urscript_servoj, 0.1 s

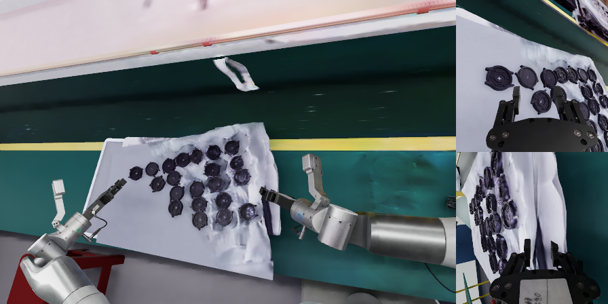R joints 50 11 -84 -106 126 -16 -45, 325 242 113, 37 76 -53, 0 -57 -82, 26. L joints 40 70 -55 -46 -54 42 -78, 305 693 199, 85 -31 -42, -1 -82 57, 45. Camera 157 -7 945, 30 40 -87, 14 -91 -38
servoj([0.8777, 0.1850, -1.4717, -1.8479, 2.2049, -0.2836, -0.7916]) # right
rq_move(161) # right
servoj([0.6937, 1.2245, -0.9516, -0.8103, -0.9357, 0.7337, -1.3547]) # left
rq_move(92) # left

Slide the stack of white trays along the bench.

servoj([0.7838, 0.2401, -1.4704, -1.8313, 2.1849, -0.2674, -0.5751]) # right
rq_move(165) # right
rq_move(90) # left
